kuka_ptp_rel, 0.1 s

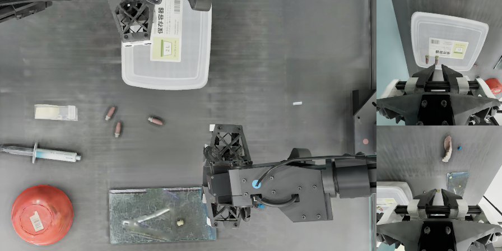R joints 7 8 17 0 64 -170, -52 -93 121, -1 2 -100, -100 4 1, 11. L joints 28 26 -9 -3 69 24, 219 35 113, -1 -8 -100, -100 -9 2, 17. Camera 16 12 859, 1 -8 -100, 0 -100 8

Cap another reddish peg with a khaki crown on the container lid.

R: PTP_REL {A1 -1.68, A2 -0.59, A3 0.76, A4 0.11, A5 -0.04, A6 0.02}
R: GRIP(0.0)
L: PTP_REL {A1 -1.11, A2 -0.27, A3 0.45, A4 0.50, A5 -0.08, A6 -7.83}
L: GRIP(18.2)
